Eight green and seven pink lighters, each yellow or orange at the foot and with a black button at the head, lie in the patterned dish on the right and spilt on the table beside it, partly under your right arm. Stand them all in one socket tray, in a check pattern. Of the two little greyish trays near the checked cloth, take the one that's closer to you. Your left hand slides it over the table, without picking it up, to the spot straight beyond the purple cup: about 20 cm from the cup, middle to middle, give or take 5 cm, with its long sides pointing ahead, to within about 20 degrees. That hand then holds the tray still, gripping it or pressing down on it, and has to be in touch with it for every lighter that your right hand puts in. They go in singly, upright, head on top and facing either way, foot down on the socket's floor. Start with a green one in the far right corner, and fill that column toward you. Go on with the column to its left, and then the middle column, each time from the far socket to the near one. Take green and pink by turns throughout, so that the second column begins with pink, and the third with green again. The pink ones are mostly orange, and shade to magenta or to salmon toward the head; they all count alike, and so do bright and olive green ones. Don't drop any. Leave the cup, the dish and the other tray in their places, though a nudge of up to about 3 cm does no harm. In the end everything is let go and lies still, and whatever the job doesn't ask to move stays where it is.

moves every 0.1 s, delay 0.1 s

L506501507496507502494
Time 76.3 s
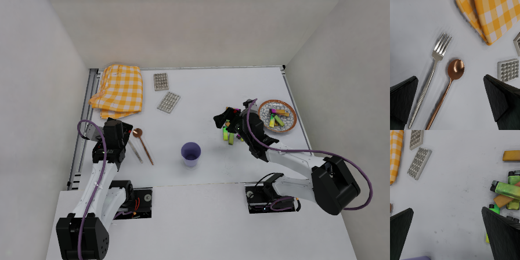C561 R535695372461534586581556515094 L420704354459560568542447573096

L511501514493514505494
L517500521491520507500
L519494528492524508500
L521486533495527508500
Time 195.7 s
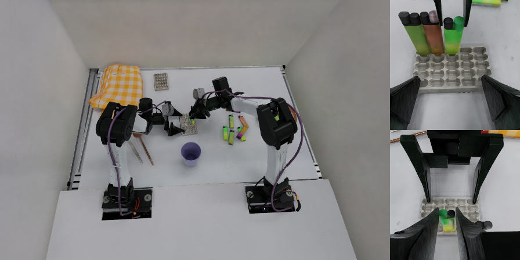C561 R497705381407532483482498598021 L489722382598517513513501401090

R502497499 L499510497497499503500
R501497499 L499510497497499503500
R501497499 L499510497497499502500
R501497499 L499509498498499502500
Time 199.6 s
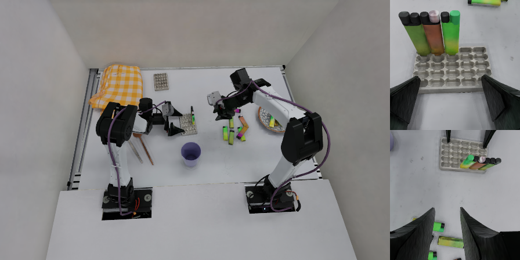C561 R526693372429570494477485596033 L489722382598516513513501401090

R531512489515488472500 L499509498498499502500
R531513490514487472500 L499509498498499502500
R531514490513487472500 L499510498497499503500
R531514491513486473500 L499510498497499503500
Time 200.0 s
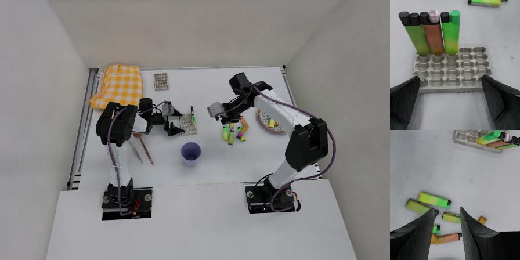C561 R534695368447585497464481592033 L489722382598516513513501401090

R530514492513485473500 L499510498497499503500
R529514493512485473500 L499509498498499502500
R528513494512484473500 L499509498498499502500
R527514496511483473500 L499509498498499502500
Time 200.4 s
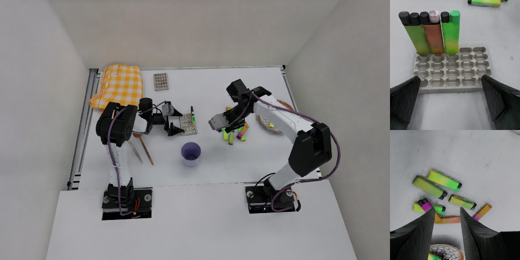C561 R541699364467595500450483585033 L489722382598516513513501401090

R527515496511483473500 L499510498497499503500
R526515498511482473500 L499510498497499503500
R525514498510482474500 L499510498497499503500
R518508504509486481500 L499509498498499502500
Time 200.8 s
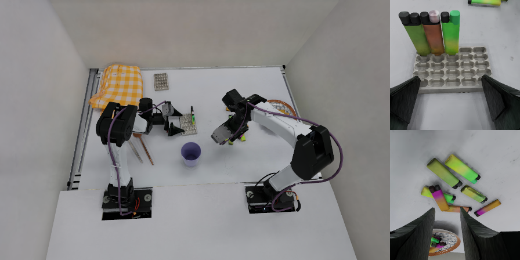C561 R548704359489599503435491576033 L489722382598516513513501401090

R515506506509487483500 L499509498498499502500
R513505507509488484500 L499509498498499502500
R511506505508487484500 L499510498497499503500
R508504506507489487500 L499510498497499503500
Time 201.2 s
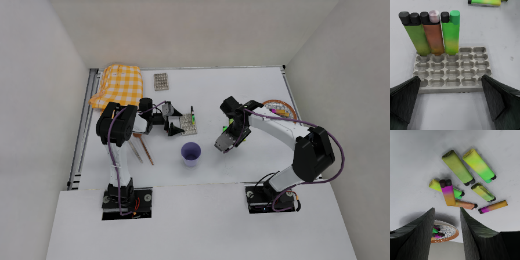C561 R553707357503600506427498569033 L489722382598516513513501401090

R505504509506491491500 L499510498497499503500
R502504510506494494500 L499509498498499502500
R500506510505494495500 L499509498498499502500
R499506509505495496500 L499509498498499502500
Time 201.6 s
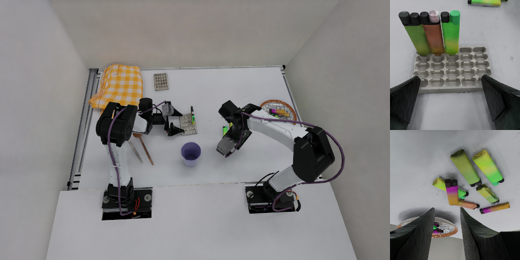C561 R555709357509599508424501565033 L489722382598516513513501401090

R498506509505495496500 L499510498497499503500
R498506508504495496500 L499510498497499503500
R498504509504495496500 L499510498497499503500
R498502509504496496500 L499509498498499502500
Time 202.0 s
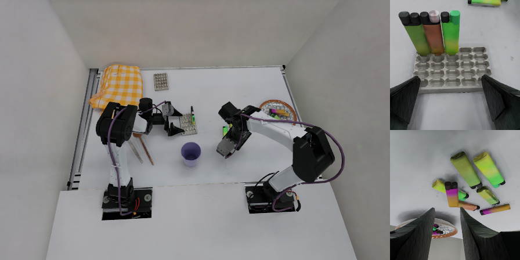C561 R555711357509599510424501565033 L489722382598516513513501401090

R499502508503496496500 L499509498498499502500
R499502507503496496500 L499509498498499502500
R499502507503496496500 L499510498497499503500
R499502506502496496500 L499510498497499503500
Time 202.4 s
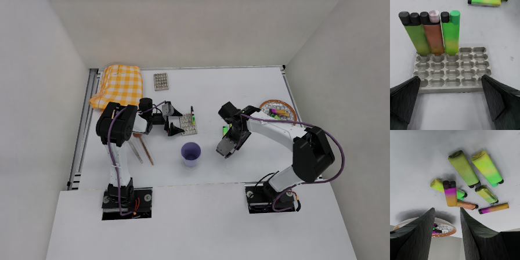C561 R554710358509599511423500564033 L489722382598516513513501401090

R500503504501497497500 L499510498497499503500
R501503502 L499509498498499502500
R501502501 L499509498498499502500
L499509498498499502500
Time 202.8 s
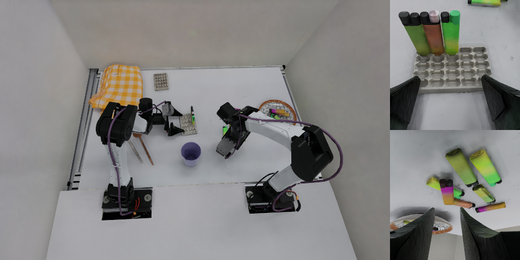C561 R554711359512598514422501562033 L489722382598516513513501401090

L499510498497499503500
L499510498497499503500
L499510498497499503500
R501510498 L499509498498499502500
R501518498 L499509498498499502500
R501519498499500499500 L499509498498499502500
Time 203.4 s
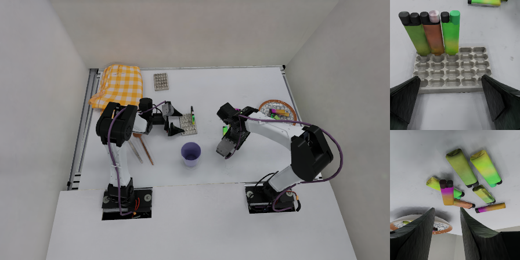C561 R555712359512598513421501562033 L489722382598516513513501401090

R499517501 L499510498497499503500
R497513504 L499510498497499503500
R498513503 L499510498497499503500
R498510503 L499509498498499502500
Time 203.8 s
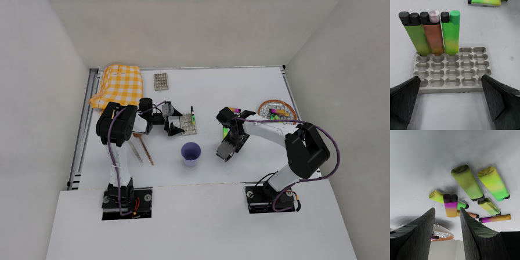C561 R555718358514598512421504562034 L489722382598516513513501401090

R498509503 L499509498498499502500
R498507504 L499509498498499502500
R499508503 L499510498497499503500
R499506502 L499510498497499503500
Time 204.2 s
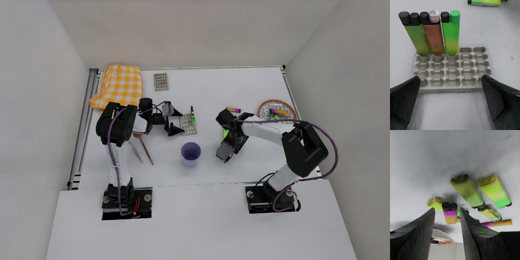C561 R555721358513598512421503562034 L489722382598516513513501401090

R499505502 L499510498497499503500
R499505502 L499509498498499502500
R499503502 L499509498498499502500
R500502501 L499509498498499502500
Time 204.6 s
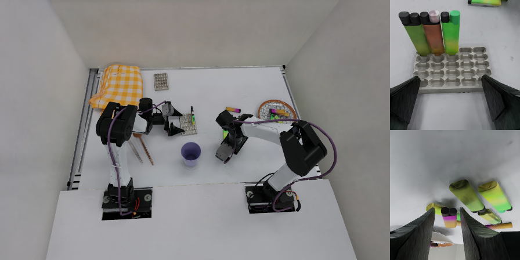C561 R555723358513598512421503561034 L489722382598516513513501401090

L499510498497499503500
L499510498497499503500
L499510498497499503500
L499509498498499502500
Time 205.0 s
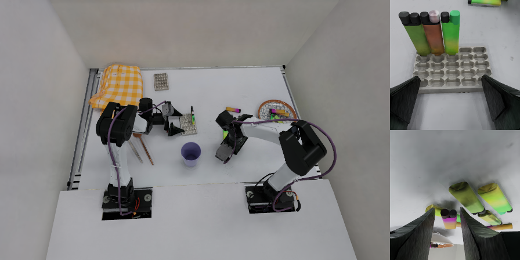C561 R555724358513598513421502561034 L489722382598516513513501401090

L499509498498499502500
L499509498498499502500
L499510498497499503500
R500500501501501500475 L499510498497499503500
R500500501501501500475 L499510498497499503500
R500500501501501500480 L499509498498499502500
R500500500500500500488 L499509498498499502500
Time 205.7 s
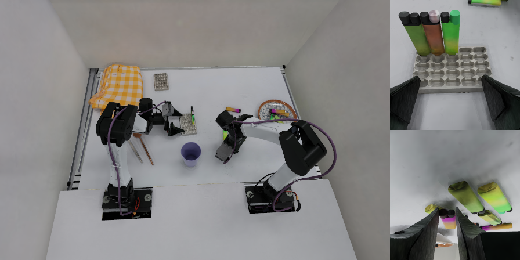C561 R555724358513598513421502562021 L489722382598516513513501401090

R500499500500500500488 L499509498498499502500
R500499500500500500488 L499510498497499503500
R500494500 L499510498497499503500
R500490500 L499510498497499503500
R500476500 L499509498498499502500
R499463500 L499509498498499502500
R498452502 L499509498498499502500
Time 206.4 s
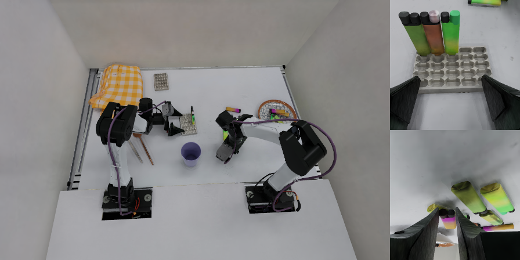C561 R555723358514598512421504561021 L489722382598516513513501401090

R497448503 L499510498497499503500
R499462499 L499510498497499503500
R502477496 L499510498497499503500
R502488496 L499509498498499502500
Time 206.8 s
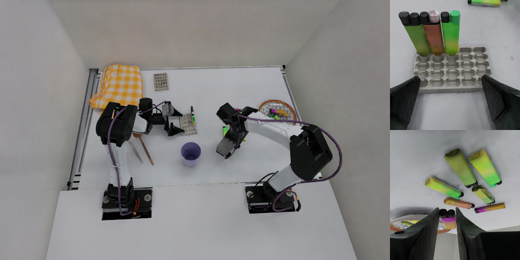C561 R554712359513598514421501561021 L489722382598516513513501401090

R501490498 L499509498498499502500
R499490500 L499509498498499502500
R498490501 L499510498497499503500
R497490502 L499510498497499503500
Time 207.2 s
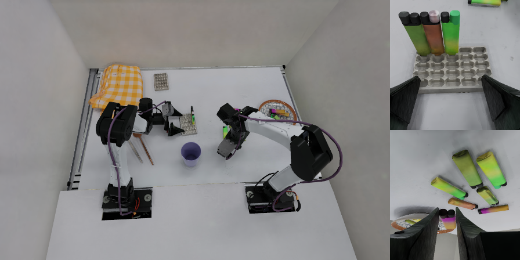C561 R555711358514598512421504561021 L489722382598516513513501401090

R497491503 L499510498497499503500
R498495502 L499509498498499502500
L499509498498499502500
L499509498498499502500
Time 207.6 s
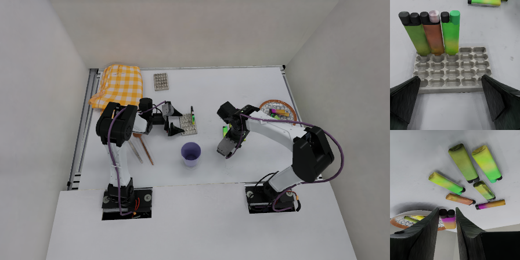C561 R555709359513598513421502561021 L489722382598516513513501401090

L499510498497499503500
L499510498497499503500
R493495502500505507490 L499510498497499503500
R486488503499509513490 L499509498498499502500
R480482505499513519490 L499509498498499502500
R477479506498516523490 L499509498498499502500
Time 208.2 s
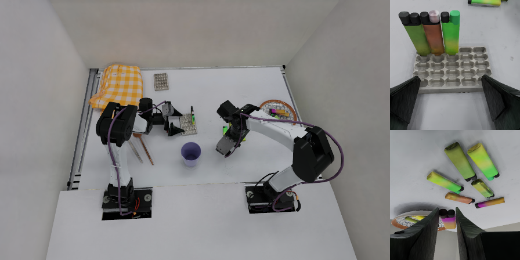C561 R553707359509599514423498564021 L489722382598516513513501401090

R477480504496516524490 L499510498497499503500
R476481503494516525490 L499510498497499503500
R473482502493515525490 L499510498497499503500
R471483503493515526490 L499509498498499502500
